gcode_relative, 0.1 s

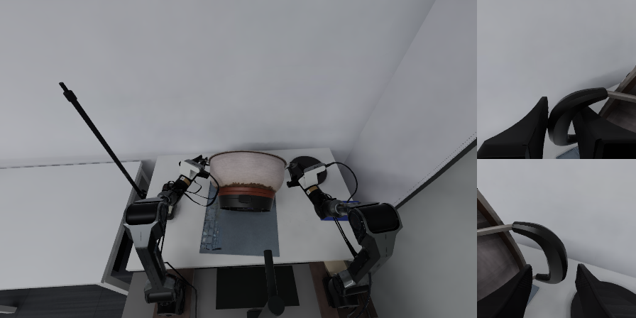R 435 -203 167, 95 29 -10, 30 -95 10, 41. L 496 204 179, 87 -48 -3, -48 -87 -7, 22. Camera -122 44 891, 65 0 -76, -3 -100 -2

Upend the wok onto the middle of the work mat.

T1 G91 G1 X2.6 Y0.8 Z0.2 A-0.1 B-0.2 C0.0 S41.8
T2 G91 G1 X0.1 Y1.0 Z-1.8 A0.4 B0.4 C0.2 S0.0
